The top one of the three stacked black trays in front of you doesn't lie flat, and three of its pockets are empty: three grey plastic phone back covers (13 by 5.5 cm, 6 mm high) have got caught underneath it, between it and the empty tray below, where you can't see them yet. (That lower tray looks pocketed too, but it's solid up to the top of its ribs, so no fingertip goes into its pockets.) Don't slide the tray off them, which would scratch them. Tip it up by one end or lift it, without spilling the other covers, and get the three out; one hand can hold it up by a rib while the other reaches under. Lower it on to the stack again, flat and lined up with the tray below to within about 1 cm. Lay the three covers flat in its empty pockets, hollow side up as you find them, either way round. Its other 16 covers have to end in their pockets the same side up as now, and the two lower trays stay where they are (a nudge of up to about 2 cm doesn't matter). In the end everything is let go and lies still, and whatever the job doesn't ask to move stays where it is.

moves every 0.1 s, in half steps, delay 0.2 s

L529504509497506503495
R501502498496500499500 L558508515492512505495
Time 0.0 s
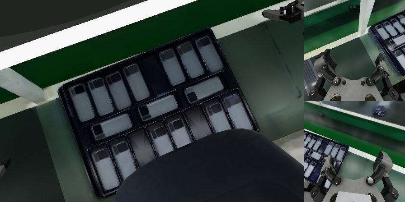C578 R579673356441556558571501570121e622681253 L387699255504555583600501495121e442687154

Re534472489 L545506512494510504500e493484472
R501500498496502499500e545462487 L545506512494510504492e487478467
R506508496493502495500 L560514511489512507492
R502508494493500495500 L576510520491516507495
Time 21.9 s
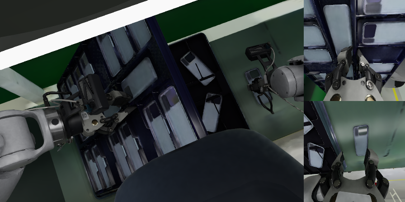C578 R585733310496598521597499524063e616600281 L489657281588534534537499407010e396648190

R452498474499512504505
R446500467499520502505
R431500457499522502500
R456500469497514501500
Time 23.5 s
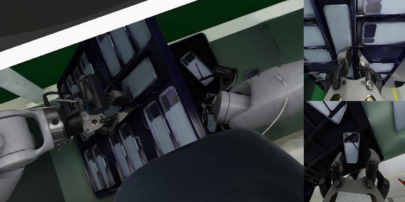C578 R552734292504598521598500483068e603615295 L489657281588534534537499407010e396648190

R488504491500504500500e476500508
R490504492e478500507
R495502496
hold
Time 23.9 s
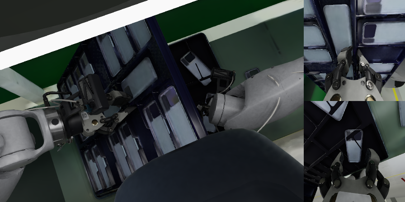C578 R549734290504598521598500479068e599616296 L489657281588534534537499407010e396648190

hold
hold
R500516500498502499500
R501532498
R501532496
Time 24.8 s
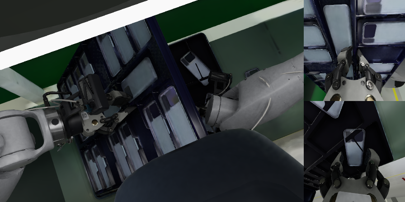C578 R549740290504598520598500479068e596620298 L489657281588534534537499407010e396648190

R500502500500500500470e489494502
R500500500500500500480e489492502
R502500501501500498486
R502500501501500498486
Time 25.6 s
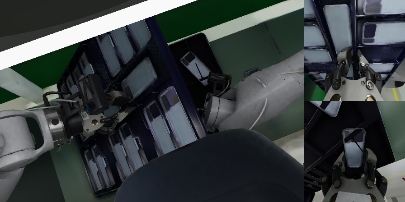C578 R550740289505598520598499479053e596618297 L489657281588534534537499407010e396648190

R556478533502486501490
R570490535500486500490
R545492521500494500490
R547496524502494501490
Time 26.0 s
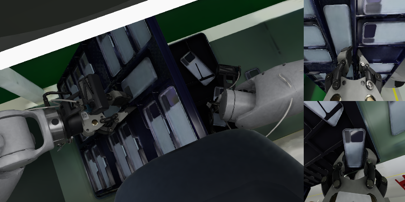C578 R559734295502598520600500490053e605611292 L489657281588534534537499407010e396648190

R555498529500486500490
R570498535501488498490e526464469
R545496527503494499490
R548498526501492498490
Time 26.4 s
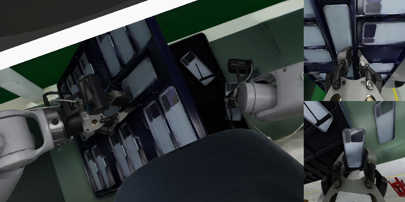C578 R568734299500598520600500498053e612607287 L489657281588534534537499407010e396648190

R555498531500486500490
R573498540503486499490
R548496526503492499490
R550498525501492498490
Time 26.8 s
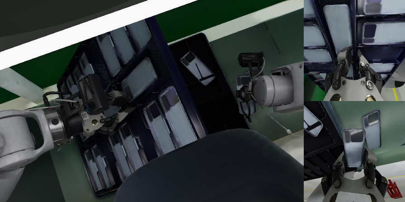C578 R579734305497598520600501508053e614601283 L489657281588534534537499407010e396648190

R555498531500484500490
R573498540501484496490
R550496527501492498490e511494487
R550498527501492498490e516498487
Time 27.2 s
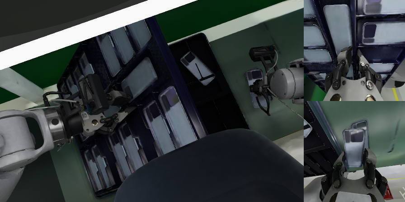C578 R590734310496598520598501518053e615598281 L489657281588534534537499407010e396648190

R555498531502488501490
R570498536503486499490
R547498524501492498490
R547510524501492498490
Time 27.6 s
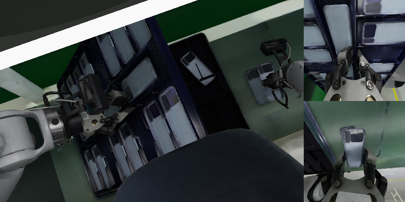C578 R600734316494598520596501527053e616598280 L489657281588534534537499407010e396648190

R552520528500486500490
R564526528500488500490
R541518515500494500490e518524498
R519526505e519528501
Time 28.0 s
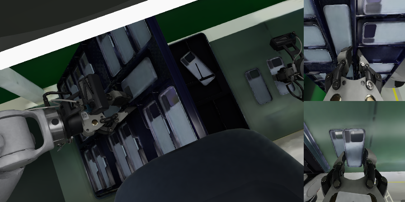C578 R608736321493598520594500534053e617600280 L489657281588534534537499407010e396648190

R504534501
R502536501
R503530499
R500524500500498500490
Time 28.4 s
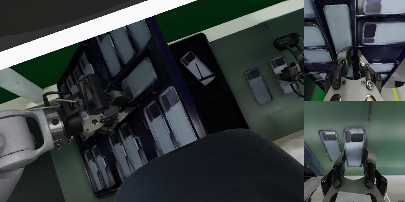C578 R612742322493598520593500536053e620606281 L489657281588534534537499407010e396648190

R500520500
R500516500
R502514501
R502514501
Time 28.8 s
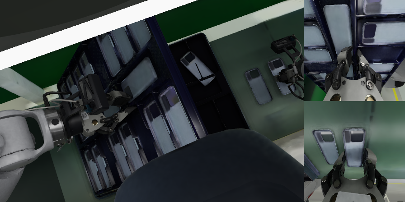C578 R612746322492598520593500537053e621610282 L489657281588534534537499407010e396648190

R502516501
R500512500
R500504500
hold
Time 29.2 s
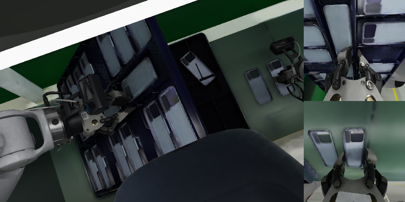C578 R613749322492598519593500537053e621612283 L489657281588534534537499407010e396648190

hold
hold
R500500500500500500514
R500500500500500500512
R500500500500500500510
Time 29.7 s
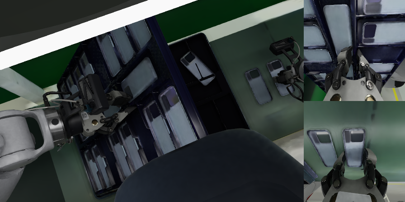C578 R613749322492598519593500536054e621613283 L489657281588534534537499407010e396648190

hold
hold
hold
hold
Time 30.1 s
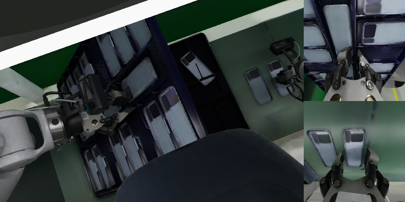C578 R613749322492598519593500536064e621612283 L489657281588534534537499407010e396648190

R500470500
R500440500
R469420508502496501500
R445416511502492501500
R427446512502490501500
R426478511501490498500e491492501
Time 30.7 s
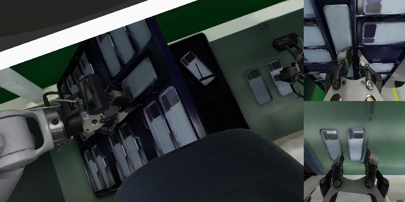C578 R610738322492598519593500538064e619604281 L489657281588534534537499407010e396648190

R422496503500488500500e495508509
R446500501499492504500
R449502500499492502500
R437500504500492500500
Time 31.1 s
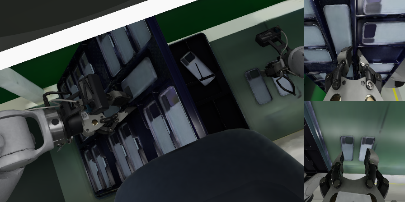C578 R596733324491598519590499544064e616600281 L489657281588534534537499407010e396648190

R421498505500488500500
R451500501498492499500
R449500498498492499500e489510513
R438500500498492499500e484512515
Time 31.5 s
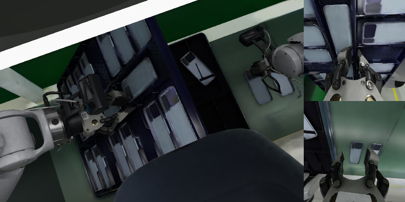C578 R584732325490598519587500549064e612601284 L489657281588534534537499407010e396648190

R419498504499488502500
R451502501499492502500
R452500503500492500506
R438500505500492500506
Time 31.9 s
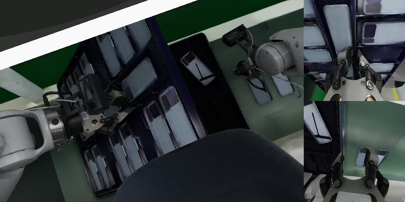C578 R571732326488598518584500555064e607602288 L489657281588534534537499407010e396648190

R421498507500488500500
R451500501500492500500
R450500503500492500500
R439500503500492500500
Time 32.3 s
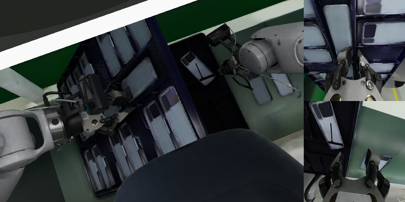C578 R561732327488598517581500559069e602603291 L489657281588534534537499407010e396648190

R430498506500490500500e466514517
R450500503498492499500e479514511
R461506502500494500500
R465510502
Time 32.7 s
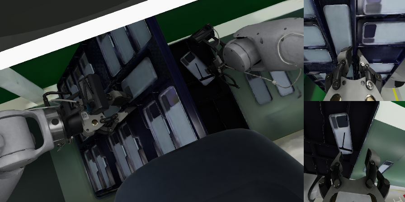C578 R550731327487598516578500563070e596605293 L489657281588534534537499407010e396648190

R468510501500496500500
R474508501
R478506501500496500500
R483506500
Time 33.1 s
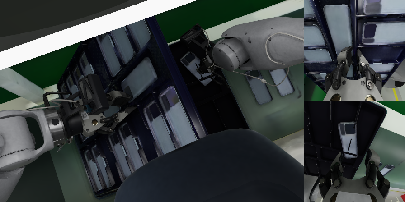C578 R542733328486598516576500565070e591607295 L489657281588534534537499407010e396648190

R485506499
R485504499498498499500
R485504501
R485504501500496500500
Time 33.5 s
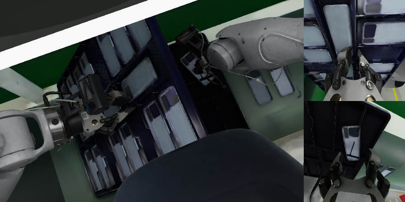C578 R540734328486598516575500566070e589608296 L489657281588534534537499407010e396648190

R492504499
R496502499
hold
hold
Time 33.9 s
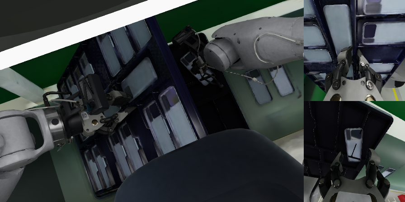C578 R538734328486598516574499568070e587609297 L489657281588534534537499407010e396648190

hold
R498514499
R498528499
R499532497
R499528497
R499518497
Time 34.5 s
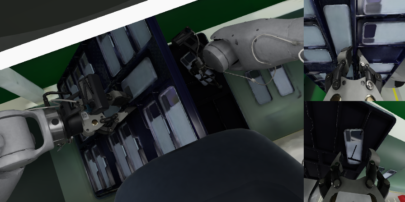C578 R538739328486598516574499568070e586611298 L489657281588534534537499407010e396648190

R501512498
R500506500499500502469
R499502502499500502468
R499500502500500500479
